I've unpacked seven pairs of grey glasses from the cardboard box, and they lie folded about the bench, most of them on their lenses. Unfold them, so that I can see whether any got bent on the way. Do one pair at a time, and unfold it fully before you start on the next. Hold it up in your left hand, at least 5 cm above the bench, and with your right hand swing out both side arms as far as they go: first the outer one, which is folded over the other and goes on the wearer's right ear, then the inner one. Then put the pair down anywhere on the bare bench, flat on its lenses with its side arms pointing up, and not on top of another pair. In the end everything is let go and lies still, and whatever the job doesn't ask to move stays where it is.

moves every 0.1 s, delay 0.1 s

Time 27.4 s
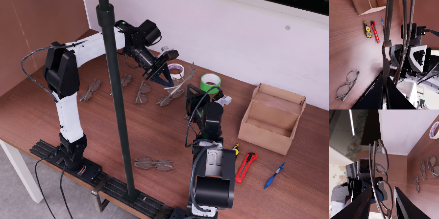C545 R526681460468490594504599512033 L513682463571555456533419451004

R499511476496496491500 L493516493508500506497
R493508485496493487500 L489521492512500509497
R484512490494490484500 L486524492516500511497
R480512492495487482500 L485525493519500512497
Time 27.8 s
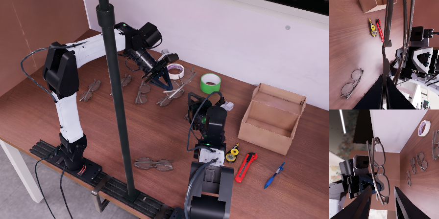C545 R526688455465504593510600500033 L511687462566563460538425445004

R478511489496486481500 L485528494520500512497
R478512488496485481500 L484530495520500513497
R481508487497485482500 L485530496519501513497
R486501488499486483500 L487528498518501513497
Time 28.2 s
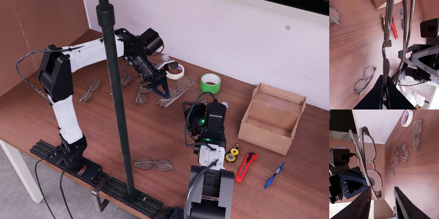C545 R522696452457524587525596486033 L509695460558576470544440433004

R488498495501489485500 L489522500515501510497
R489497501502491487500 L489516501513500508497
R490500504501493490500 L490511501511500505497
R494505504500495492500 L491507500509500504497
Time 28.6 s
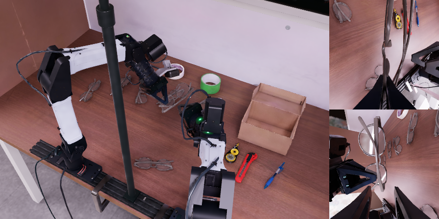C545 R519697452452532582537592485033 L508700460551583478548451427004

R495504505501497495500 L492505498506500503497
R494502506502498497500 L493504498505500502497
R493500507503499498500 L494503497504500501497
R494498508503499499500 L494503497504500501497
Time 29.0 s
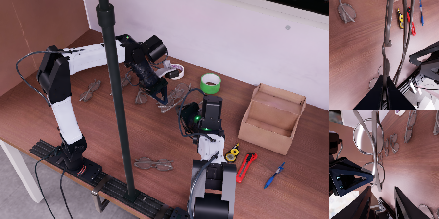C545 R517699453452535581540590485033 L507701461550584480548454426004

R495499505 L494503496503500501497
R497498503 L494503496503500501497
R497496502 L494503496503500501497
R498496501 L494503496503500501497
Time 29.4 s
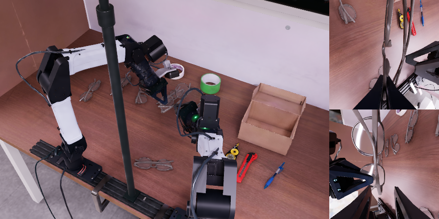C545 R517700455452535581541590485033 L507701461550584481548454425004

R498496501 L494503496503500501497
R498496501 L494503496503500501497
R498496501 L495501497
R498496501 L497501499
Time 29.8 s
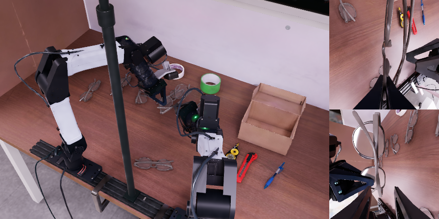C545 R517699455452534581541590486033 L506701460550585482548456424004

R498497500 L499501500
R498498500 L499502500
R498498500
R498498500
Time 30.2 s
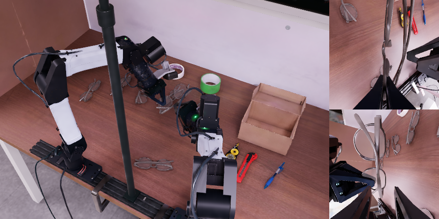C545 R516699455452534581541590487033 L506701460549585483548457424004

hold
hold
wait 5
R499500502
R497501505
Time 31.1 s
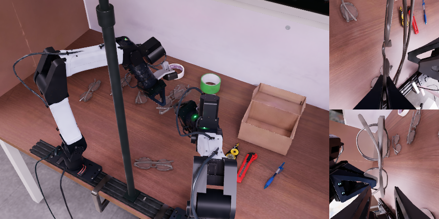C545 R516699455452533581541590488033 L506701460549585483549457424004

R495503509501500500500
R495506511501500500500
R495508510
R496508509500501500500
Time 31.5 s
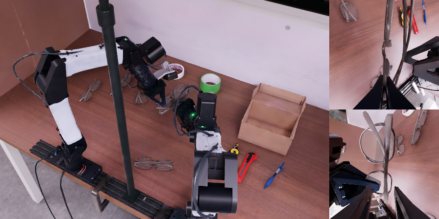C545 R513699458450531581541591491033 L506701460549585483549457424004

R497506507
R499506506
R500506503498501500467
R501504502499501500467
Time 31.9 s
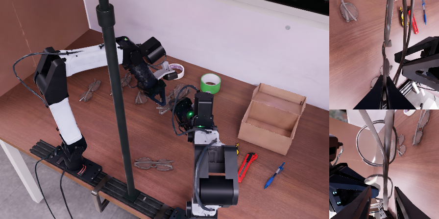C545 R512700460450530581541591491011 L506701460549585483549457424004

R502502501499501500489
R502502501
R501502501499501500504
R501502501
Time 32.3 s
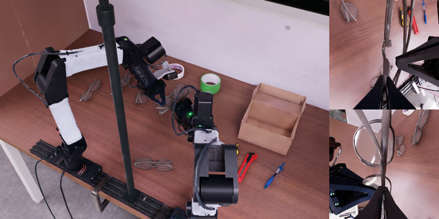C545 R512700460450530581541591491005 L506701460549585483549457424004

R503504497500503499500 L504499502497497501497
R505505493500505498500 L507498504494494502497
R510503493501510496500 L511496505490488503497
R514501492502515495500 L514494507486484504497
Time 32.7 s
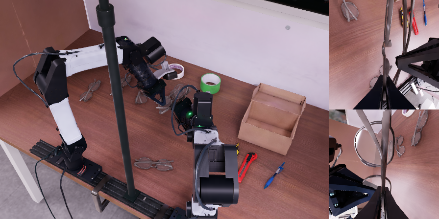C545 R513699461454530583542590491006 L506701460549585483553455428004

R516501493503517494500 L515495509484480505497
R518502494503518493500 L515495511483478505497
R519501495503518492500 L515495511483478505497
R519500496504518491500 L516495512483477505497
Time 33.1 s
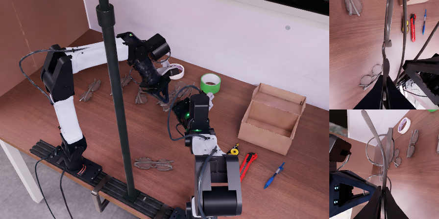C545 R518696460471528592546588488006 L509699462548586480567450446004

R520499497504518490494 L516495513483477505497
R521500497504518490494 L516496513483477505497
R521502499504517489500 L517496513483477505497
R521503501503518489500 L517495513483477505497
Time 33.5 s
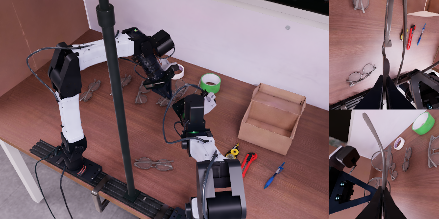C545 R523692461489523597552584486004 L512698465547585478580448470004

R520502502503517489500 L518495513482477505497
R520501503503518489498 L518496513482478505497
R520501504503516489498 L518497512483480504497
R518500504503515490498 L516497510484482504497
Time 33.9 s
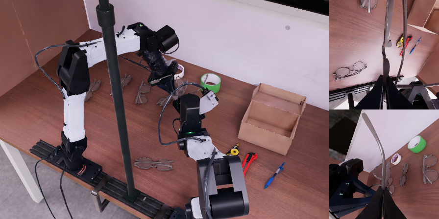C545 R528689463507515599557580483003 L516696470547585477587450495004

R515501503502511492498 L514497507487485503497
R512501501501509493498 L511498506487486503497
R509499500500507495522 L507498501490489502497
R507498500500506496522 L504499498494492501497
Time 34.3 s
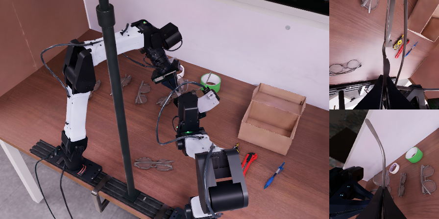C545 R530687464516511598559579482010 L518696470548584475588452505004

R506499500500504497514 L503499500497495501497
R505501500499503498500 L502500500
R503507494497502497500 L503501504497497500497
R503512488496501496500 L505502506495497500497
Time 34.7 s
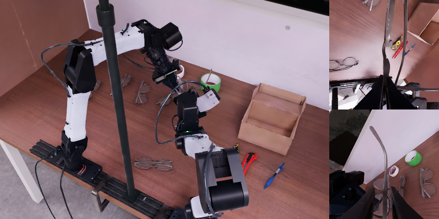C545 R531686464518510598559579481024 L518695471548584475588453510004

R500513479496500498500 L505500506497499498497
R499513471497500500500 L505498506499501497497
R500522474497496506500 L499491510502505492497
R502528481498493512500 L494484514505510486497
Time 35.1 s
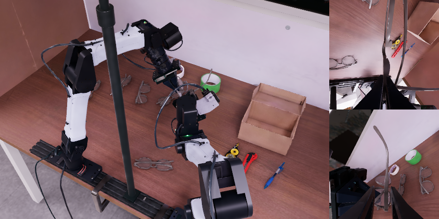C545 R530685458516508598558580484024 L519695470550583474587451510004

R499537489496489516500 L491481515507514482497
R496538494496486518500 L490479510509516481497
R492530496498484519510 L491480502509519480497
R490525496498482520510 L491482498509520481497
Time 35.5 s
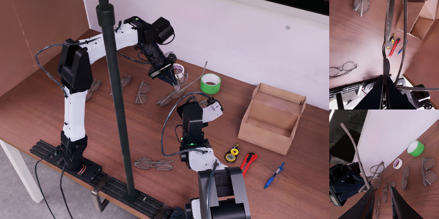C545 R530690457505508600546589491029 L516690475560576473578438497004

R488520496499481519505 L493486491508521481497
R488514495500481519500 L495487486508522481497
R489511494500481518500 L496488482508523481497
R491510492500482517500 L496488482508523480497
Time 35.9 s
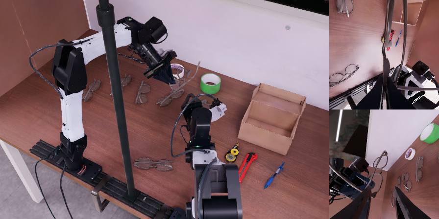C545 R528688458488500599529596504034 L514688471565568466565427478004

R493508491499482516500 L497489483508522480497
R494508491498482515500 L498489483508521479497
R494505496498485513500 L498491487508517482497
R494503500498488510500 L498492491507514486497
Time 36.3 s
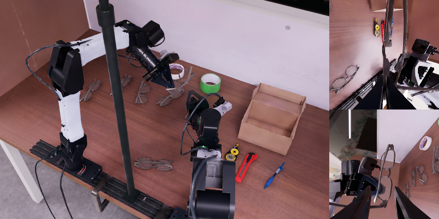C545 R528684458476492597515598512034 L514686466567561458549421463004

R495500503498491507500 L498493494505510489497
R499494504500494505500 L499495496504508491497
R501493503501496503500 L498496497502506493497
R501498504500498502500 L499495499502504494497
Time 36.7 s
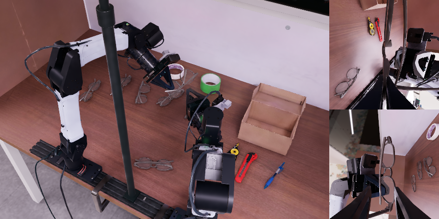C545 R526682459467489594506599514034 L513686463568558454538420454004

R500501505 L499495499501503495497
R500501507 L499495500500502496497
R499500507 L499495500500501497497
R497501507 L499495500500501497497
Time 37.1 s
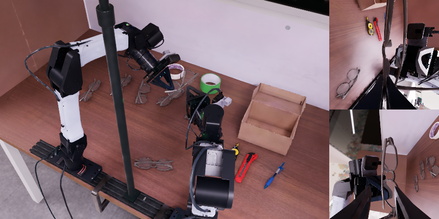C545 R525682461467489594505599514034 L513686463568557454536419453004

R497501506 L499495500500501497497
R500502504 L499495500500501497497
R502502502 L499495500500501497497
R503503502 L499495500500501497497
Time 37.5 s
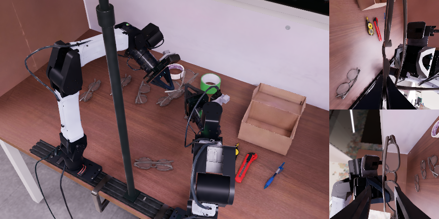C545 R524681462466489593505599514034 L513686463568557454535419453004

R502503501 L499496501
R502503501 L499497501
R502503501 L499498501
R502503501
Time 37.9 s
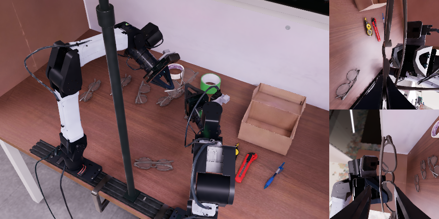C545 R524681462466489593505599514034 L513685463569556453533419452004

R502503501
R502503501
R502503501
R502503501
R501503501
R501502500
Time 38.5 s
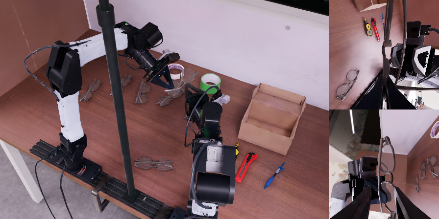C545 R525682463467489594505599514034 L513685463569555453533419452004

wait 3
R500500503
R499498506
R497496511501501499500
R496494513501502499500
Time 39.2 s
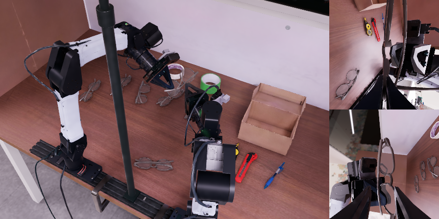C545 R524681464467489594505599514034 L513685463569555453533419452004

R496494513501502499500
R497494512502503499500
R499497509501503498500
R499499507
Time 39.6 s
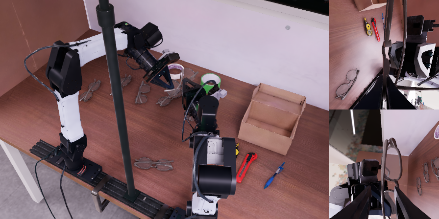C545 R522680468468488594505599514034 L513685463569555453533419452004

R500497504501502499466
R500499502500501501466
R501501501500500501489
hold
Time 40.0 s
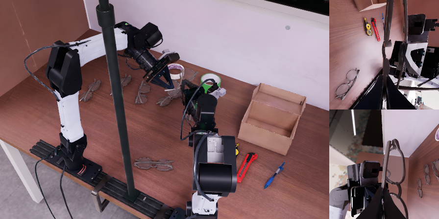C545 R522679469469487594506599515003 L513685463569555453533419453004

hold
hold
R503498497499499501498 L500502500502502498497
R504496493498498502498 L500505500505504496497
R504495488496496504498 L500511500509507493497
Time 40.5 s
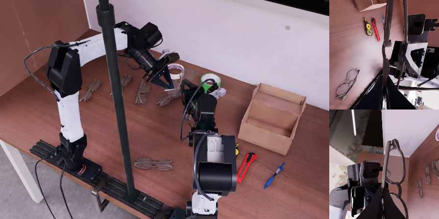C545 R522678469469487594505599515003 L513685463569555453532419451004

R505495484494494506498 L500516499513510490497
R504495481493493507498 L499518500516512489497
R503493480493493507498 L499518500517512488497
R502494480493493507498 L499518501517513488497
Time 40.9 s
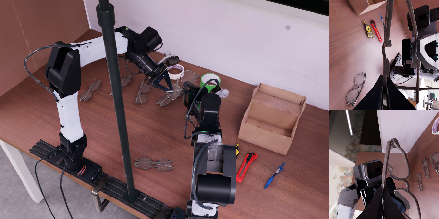C545 R524678464465493593498600507003 L513690463570554453518424438004

R502495480494492507498 L499518501517513488497
R502496480494492508498 L500520502517513488497
R501498480493492508498 L500522502516512489497
R499499479492492508498 L500525502515513490497
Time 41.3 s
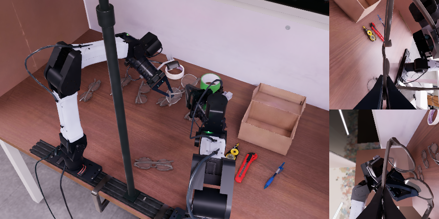C545 R525677459460497592491600499003 L513695463570554454500435424004

R499499479493491507498 L501527503514513490497
R499499479493491507498 L502526503514513489497
R498502479492491507498 L502527503514513490497
R497503479492491507498 L502525502514513490497
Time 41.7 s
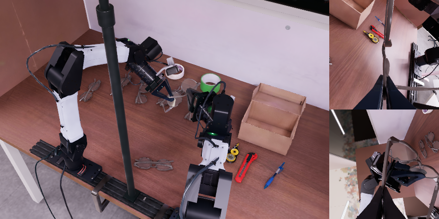C545 R525677454454501589483598490003 L514700463571554454482451415004

R497504480493491507498 L502523502514513489497
R497504484495493505498 L501519501509510492497
R497506486494494505498 L501518500507509494497
R497508487494494505498 L501517500506508494497
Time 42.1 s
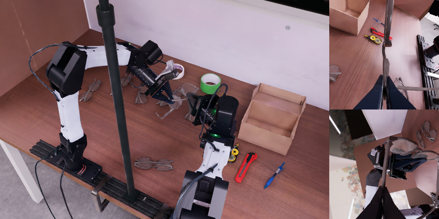C545 R524677450449503586478596483003 L514703464571553455469467411004

R498508489495495504498 L501516499505507495497
R497508490495495503498 L501515500504506496497
R496508489494495504498 L501515500506506495497
R497507493496496503498 L501512501504505497497
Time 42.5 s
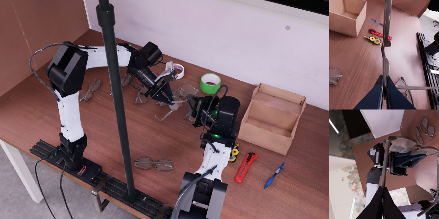C545 R524678448447505585478596481003 L514704463571552453465469412004

R498504497498498502498 L500508502502503498497
R498504499 L500505503502502499497
R498504499 L501505503
R498504498 L501506502502502499497
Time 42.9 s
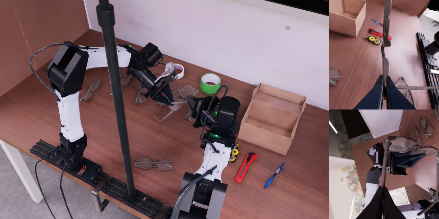C545 R524678449447505585478596480003 L514704463572552453465469412004

R499503498 L501505502502502499497
R499503498 L501505502502502499497
R499503498 L501505502502502499497
R499503498 L501505502502502499497
R499503498 L501505502502502499497
R498503498 L501505502502502499497
R498503498 L501505502502502499497
R498502498 L501505502502502499497
R498502497 L501503502503502499497
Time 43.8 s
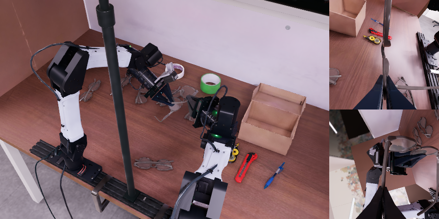C545 R524679449447505585478595480003 L514705463571552453465468412004

R498501497 L501502502503502499497
R498501497 L501502502503501499497
R498501497 L501502502503501499497
R498501497 L500502502503501499497
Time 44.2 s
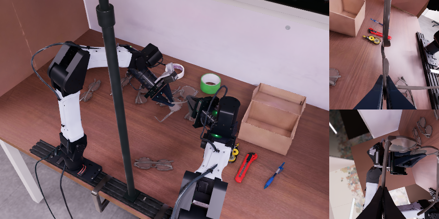C545 R524679449447506584478595480003 L514705463571552452464469412004

R498501497 L500502502503501499497
R498501497 L500502502
R498501497 L500502502
R498501497 L501502502
R498501497 L500502502
R498501497 L500502502
R499502498500499501498 L500502501502501500537
R499503498500500500498 L500502501501500500537
R500504499 L500502501499498502522
R503503502502502496498 L500502500495496504500
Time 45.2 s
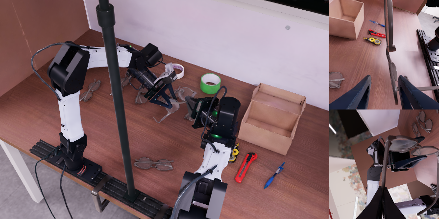C545 R523679448444505583474594477003 L514705463572551453459476412040

R504503503502503496498 L497500501494496505500
R504502503502503496498 L495498503494496505500
R507503504502504496498 L488493509494496505500
R510504505501505496498 L485487514495496504500
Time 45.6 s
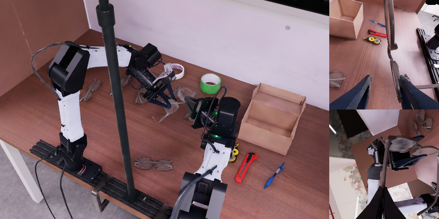C545 R522679447443505582473593476003 L512704464571552452459475412040

R517506506499507496498 L483483517496496503500
R522507507498508497498 L483482515496496501500
R533509509495511498498 L487484511496497501500
R541512510492514499498 L491487507496497501500
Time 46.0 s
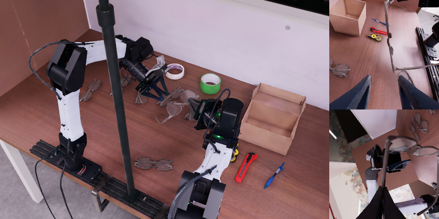C545 R528682447448509585468590471003 L505700470571553454460476411040

R533505510496511497498 L497491504495498501500
R534500509497511497498 L498493502494497502500
R539503507495512498498 L499494501493496503500
R536503507496512498498 L499494500493496503500
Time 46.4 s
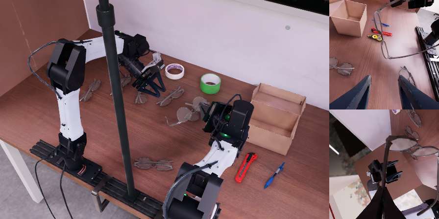C545 R538687448457517589458583463003 L503698471571553454458479412040

R538504505495512499498 L499493500492496503500
R541505503493513500498 L499493501492496503500
R537504503495511498498 L500494501492495504500
R537504501495511499498 L501495500492495504500
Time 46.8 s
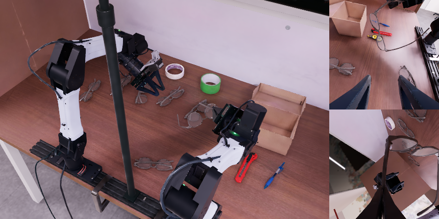C545 R549691447466524591446574460003 L503697472572552454458480412040

R541506499493512501498 L500495500492495504500
R535504500495510499498 L500495499492495504500
R536504498495510500498 L500495500492495504500
R539506495493511502498 L500495500492495504500
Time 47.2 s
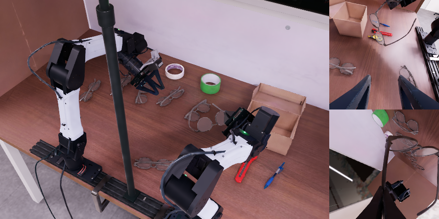C545 R558695445473530592435565460003 L502696472572552454458480412040

R533504497495509500498 L500495500492495504500
R533504496495509501498 L500496500492495504500
R536506493493510504498 L500495499492495504500
R543509489492513507498 L500495499491495505500
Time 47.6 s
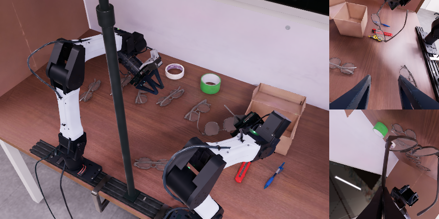C545 R567698441480535591423552463003 L502696472572552454458480411040

R544509487492513507498 L499494499491495505500
R543508486492512508498 L499495500492495504500
R543508485492512509498 L499496501492495504500
R543507484493512509498 L499495500492495504500
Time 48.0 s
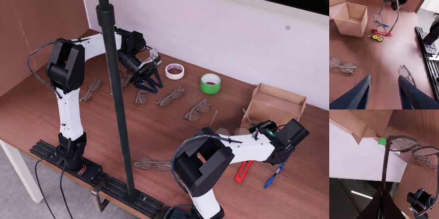C545 R579702435487542590409532472003 L501695473572552454458480411040

R543508483493512509498 L499495500491496505500
R544507482494511508498 L499495499491496505500
R545508480494511508498 L500495500492495504500
R535506486495508504498 L500496500492495504500
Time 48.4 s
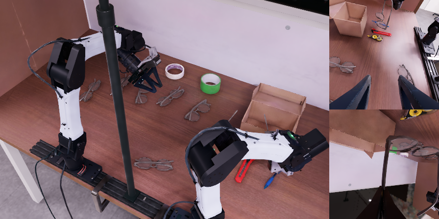C545 R591705428492546588402511486003 L500694473571552453458479412040

R534506485495507502498 L500495500492495504500
R536507482495507503498 L500494499492495504500
R541510479494509503498 L500495499492495504500
R542512477494509501498 L499495499491495504500
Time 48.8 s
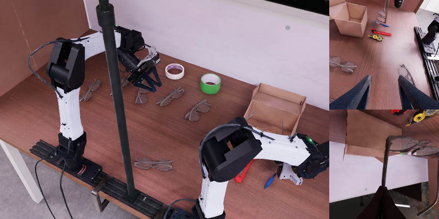C545 R601706422497549587400499497003 L500694473571552454458479412040

R541512476493508501498 L499494500491495504500
R542513473492508501498 L500494500492495504500
R533512480492505498498 L501495500492495504500
R532514478492505497498 L501496499491495504500
